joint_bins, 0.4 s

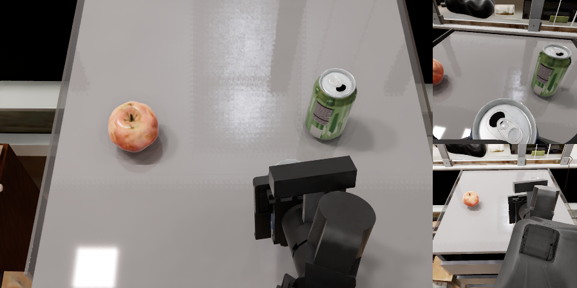R joints -19 103 50 27 -25 -12, 462 -89 78, 91 14 -38, 15 -99 1, 63. Camera 150 6 756, 50 1 -86, 1 -100 0

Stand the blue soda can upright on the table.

128 132 122 139 128 129 198
